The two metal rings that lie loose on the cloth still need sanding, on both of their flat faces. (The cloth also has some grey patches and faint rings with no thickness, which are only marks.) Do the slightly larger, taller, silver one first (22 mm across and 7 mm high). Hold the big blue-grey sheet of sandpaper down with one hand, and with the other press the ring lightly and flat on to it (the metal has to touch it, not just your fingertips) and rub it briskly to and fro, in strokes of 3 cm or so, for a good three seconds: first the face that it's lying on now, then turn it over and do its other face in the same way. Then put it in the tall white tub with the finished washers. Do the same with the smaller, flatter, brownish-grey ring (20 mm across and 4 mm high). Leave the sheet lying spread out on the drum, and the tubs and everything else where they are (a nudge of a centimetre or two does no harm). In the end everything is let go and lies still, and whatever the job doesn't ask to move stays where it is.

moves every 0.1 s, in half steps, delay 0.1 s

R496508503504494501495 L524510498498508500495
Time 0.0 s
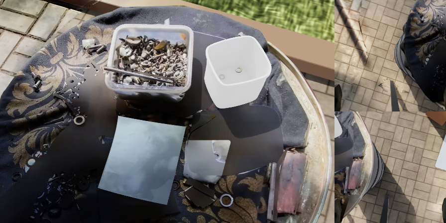C559 R580598311506588547599499489098 L401600327505589545600498494098

R492514503506490501495 L550522495496516503495
R489518506511484502490 L572528491496524503490
R487514504515480503490 L575524488499524504490
R484514503515478503490 L575520486503522504490
R482516503515478503490 L573520487503522504490
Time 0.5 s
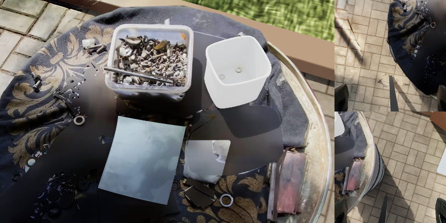C559 R579604313502586551600499497082 L416608326512591539597497476082

R481516506515478505490 L573522487501520504490
R483516505515478505490 L571522487501520504490
R483514507515476505490 L571524489501520504490
R481514508517476505490 L571526489499520504490
R481514506517476505490 L574528491499522504490
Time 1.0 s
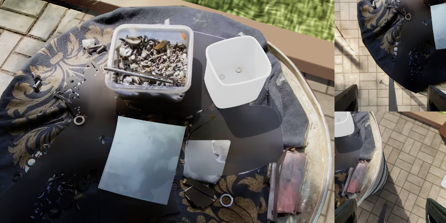C559 R577609314494582557600500510063 L433614323517592534590498457063

R478514504517476505490 L574534495497522505490
R479514506517476505491 L574538495497522505491
R481514508517476505494 L574538493497522505495
R481514506515476505500 L574536493497522505500
R481514506515476505500 L574536493497522507500
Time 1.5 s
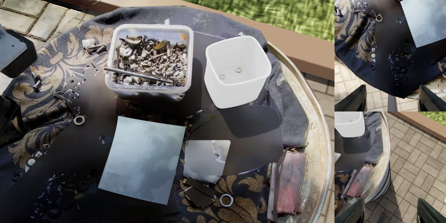C559 R574614315485577561597501523050 L450621321522594527581499441051

R479512506517476505500 L574538493495522507500
R479512506519476505500 L574538493497524505500
R479512506519476505500 L577536496497524505500
R481512506517476505500 L578532494498526502500
R481512506517476505500 L582532495498526502500
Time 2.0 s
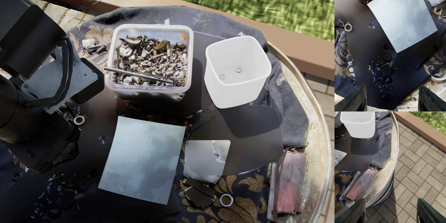C559 R572619316475572565593500536050 L465631318521596518569499428051

R481512506517476505500 L585524497500528500500
R481512506517476505500 L589518498500530498500
R481512506517476505500 L591518500502532498500
R481514506518476507500 L593518499501532496500
R481516506518476507500 L593520495499532496500
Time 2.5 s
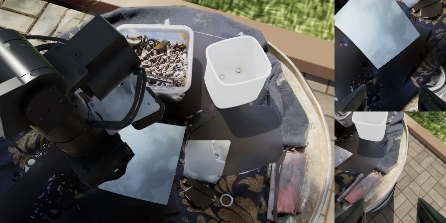C559 R569624318466566567588497547050 L480640316520597511556499417051

R481518508516476507500 L593522495497532496500
R481518508516476507500 L595524495497534494500
R481518508516476507500 L594526493497534494500
R481518506516476507500 L594528493499532494500
R483518505516476507500 L594528491499530494500
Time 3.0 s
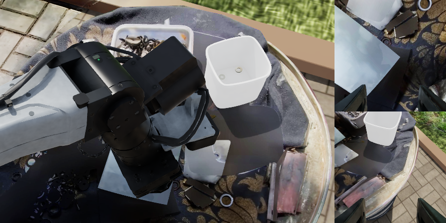C559 R567629319456560566581495559050 L496649315519598504539496408051

R483518505516476507500 L592530491499528494500
R483516505516476507500 L588534492499520494500
R483514505516478507500 L580534494501514494500
R486510503515480505500 L572528493501508492500
R488508502513484506500 L562520495501504492500
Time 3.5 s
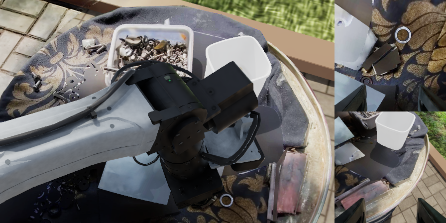C559 R564634320446555564573492568050 L510659313518598500528495404051

R490504502511488506500 L548510497501502492500
R490506502509492506500 L540508499501500492500
R491508504507494507500 L536508499501500494500
R490508502503496508500 L535510500501500494500
R490508502501496506500 L532510498501500494500
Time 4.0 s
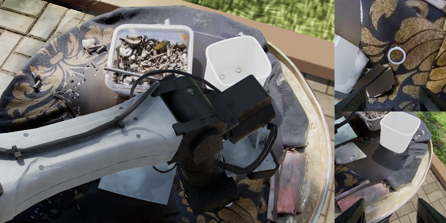C559 R564636321444553564570489571050 L514663312519598500527495404051

R488506502503496506500 L530508499501500494500
R490508502503496506500 L528508499
R488510500501496506500 L528510499
R488508500501496508500 L528506499
R488504500501496508500 L526500499
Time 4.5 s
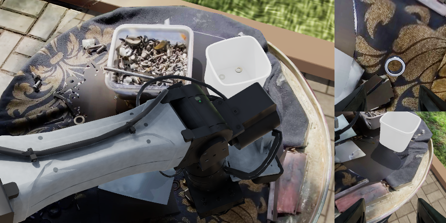C559 R563638321444552564569487571050 L516667312519598500527495404051

R490500500499496508500 L524494500501500494500
R490498502501498508500 L524492500501500494500
R490496502501498506500 L522492500501500494500
R490496500501498506500 L522492500501500494500
R490496500499498506500 L522492500501500494500
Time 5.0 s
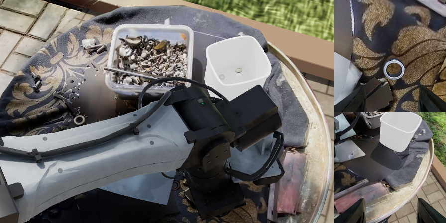C559 R563638321444552564569487571050 L516667312519598500527495404051

R492496499499498506500 L522492500501500494500
R492496499501498506500 L522492500501500494500
R492496499501498506500 L522492500501500494500
R492496499499498506500 L522492500501500494500
R492496499499498506500 L516494499
R492496499501498506500 L510498498
R492496499501498506500 L504500499
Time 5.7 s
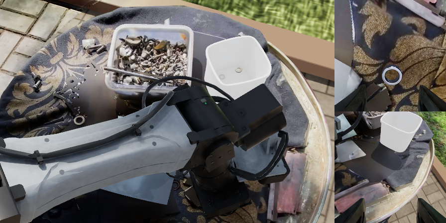C559 R563638321443552564569487571050 L518666312521598500527495404051

R492496499499498506500 L504500499
R492496499499498506500
R492496499501498506500
R492496499501498506500
R492496499499498506500
R492496499499498506500
R492496499501498506500
R492496499501498506500
R492496499499498506500
R492496499499498506500
R492496499501498506500
R492496499501498506500
R492496499499498506500 L502506502
R492496499499498506500 L504510501
R492496499501498506500 L502510502
R492496499501498506500 L502512502
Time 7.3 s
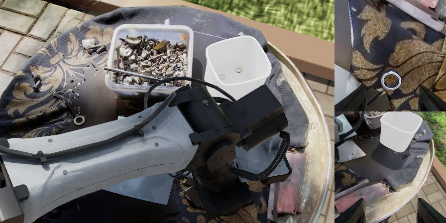C559 R563638321443552564569487571050 L519668312522598500527494404051

R492496499499498506500 L502512502
R492496499499498506500 L502510502498500498500
R492496499501498506500 L498514498
R492496499501498506500 L496516499496500503500
R492496499499498506500 L489518498497500507500
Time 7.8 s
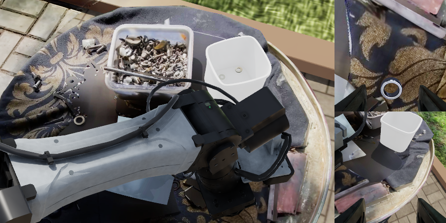C559 R563638321443552564569487571050 L521669313524597500527494404051

R492496499501498506500 L487524496495500507500
R492496499501498506500 L487520498497500507500
R492496499499498506500 L489514498
R492496499499498506500 L487516498497500507500
R492496499501498506500 L487522498497500507500
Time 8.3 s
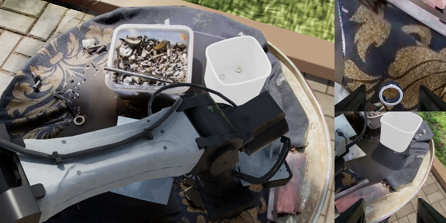C559 R563638321443552564569487571050 L521671312522598499527493404051

R492496499501498506500 L487522498497500507500
R492496499499498506500 L485528497496500509500
R492496499499498506500 L500500500500500500500
R492496499501498506500
R492496499501498506500
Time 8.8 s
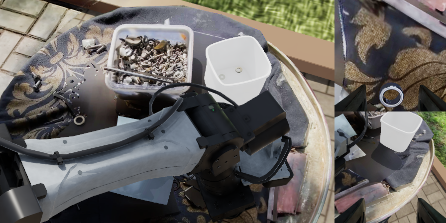C559 R563638321443552564569487571050 L521671313522598499527493404050

R492496499499498506500
R492496499499498506500
R492496499501498506500
R494496499501498506500
R492496499499498506500
R492496499499498506500
R492496499501498506500
R492496499501498506500
R492496499499498506500
R492496499499498506500
R494496499501498506500
R492496499501498506500
R492496499499498506500
R492496499499498506500
R492496499501498506500
R494496499501498506500
R492496499499498506500
R492496499499498506500
R494496499501498506500
R494496499501498506500
R492496499499498506500
R492496499499498506500
R492496499501498506500
R492496499501498506500
R492496499501498506500
R492496499499498506500
R492496499499498506500
R494496499501498506500
R494496499501498506500 L491506498499500504495
R494496499499498506500 L485512495497500507495
R494496499499498506500 L487510494497500507490
R494496499501498506500 L487510494497500507490
R494496499501498506500 L489510496497500505490
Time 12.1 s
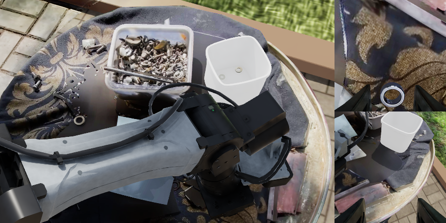C559 R563638321443552564569488571050 L521672313521598500527494404038

R494498499499498506500 L491510496497500505490
R496498499 L491508496497500505490
R496498499 L491508496497500505490
R496498499 L493508495497500505490
R494496499 L493508495497500505490
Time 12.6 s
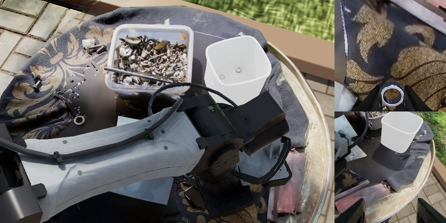C559 R563638321443552564569488572050 L520672313521598500527494404022

R494496499 L493508495496500503490
R496496499 L493508495496500503495
R496498501 L493508495497500505495
R496498501 L491508494495500505495
L498478498500500498505
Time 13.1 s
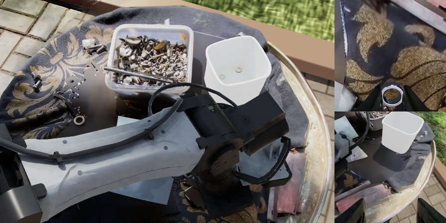C559 R563638321442551563569489572050 L520672313521598500527494404021

R498496500 L504448501502500491500
R498496500 L504448501502500491500
R498496500 L490434510504484491500
L477426518504468491500
R476504502500496502500 L461426530504454491500
R454510504502490502500 L452434539505446493500
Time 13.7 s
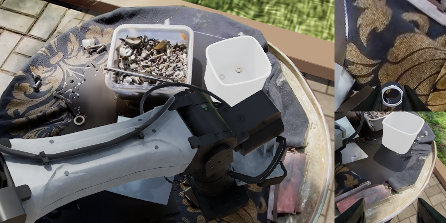C559 R562638321441551563568488573050 L517667311521598499535492407021

R432518506503486504500 L448448548505444495500
R424522506500484502500 L445456553506444497500
R436520504496488503500 L456462547508454497500
R436522504496490501500 L458462546508456497500
R434528506496490501500 L456460547509456494500
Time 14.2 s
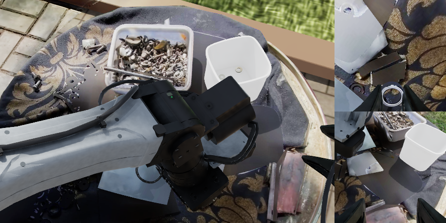C559 R547641323433547557557485581050 L508664315520598503559491420021

R440530505494492501500 L455462545509458496500
R440534505492492501500 L454460547509456496500
R434534508494490501500 L452462547508456497500
R440532507494492499500 L455464545508458497500
R440532507494492499500 L454466547509458496500
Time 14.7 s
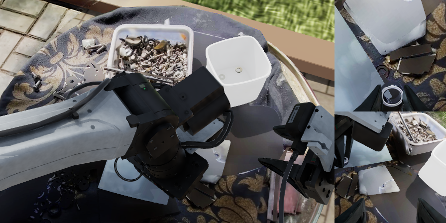C559 R530646324425546547546485588050 L499663319517598507578491438021

R435532510498492498500 L451466545509456496500
R441532509496492499500 L455466543510460498500
R440534507495492497500 L451466545510456498500
R437532511498490498500 L449468546510456498500
R441524513500492498500 L453470543510458498500
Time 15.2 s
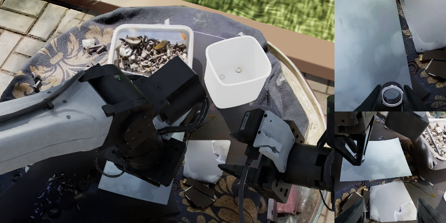C559 R516652325419546538535485592050 L490663323514599510590492458021

R438520519502492498500 L451472545510458498500
R432512529506490499500 L449474544510456498500
R436510530506490499500 L451474543510458498500
R436514528506494499500 L447482546510462498500
R432516529508498499500 L443492547510466498500
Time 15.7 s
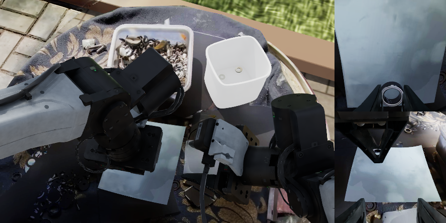C559 R502658325416546528524485596050 L482664327510599513598492480021

R438516528506500499500 L445496543510470498500
R465526523497504496500 L459502532507480503500
R490532522493508495500 L475506521505488505500
R499532518493508495500 L485508519503492506500
R499530516495506495500 L485516517501494508500
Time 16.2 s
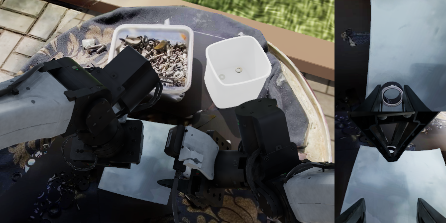C559 R495666325416549524522489597050 L477667329508599513599493491021

R501532514495504495500 L482518515502494510500
R502534512495504495500 L482520515500496510500
R503528514495504497500 L485514517501496508500
R506538509493506493500 L487510517503496508500
R509544504492506491500 L487506517503496506500
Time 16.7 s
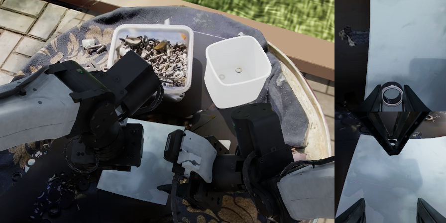C559 R494669324416549521520493598050 L476670329506599511599495491021

R513550502492506489500 L487506517503496506500
R514554501492508487500 L487506517503496506500
R516560499489508486500 L487506517503496508500
R518564497489508484500 L487508517503496508500
R519570494489510482500 L487508517503496508500
